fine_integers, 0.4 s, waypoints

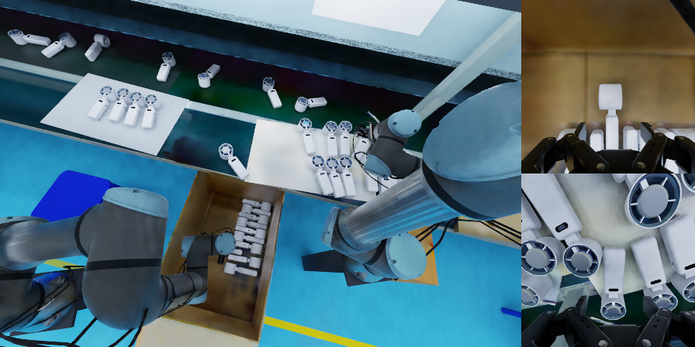R 448 -651 85, 40 -30 -87, 60 80 0, 88. L 120 11 -312, 4 12 -99, 95 -32 0, 88. Camera 19 -95 769, 41 -11 -90, -12 -99 6
44805,-65057,8535,8341,25036,-2197,8759,11984,1083,-31242,-24918,-17870,-1583,8758

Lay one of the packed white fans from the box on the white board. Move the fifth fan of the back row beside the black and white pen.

45534,-65386,6942,8349,25017,-2202,5921,12000,974,-32513,-24917,-17865,-1583,4760
